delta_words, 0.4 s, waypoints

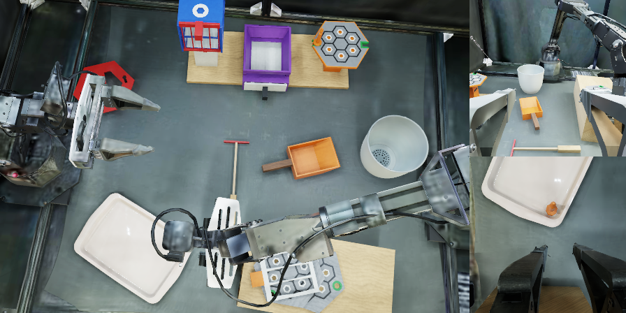R -46 828 80, -44 89 6, 10 -2 100, 26. L -129 644 248, 100 3 -8, -8 -6 -99, 65. Camera 916, 1 96 30, 100 -1 0

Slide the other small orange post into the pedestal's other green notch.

R left 26 up 4 near 7 tipnear 1 tipleft 3 close 1 L right 0
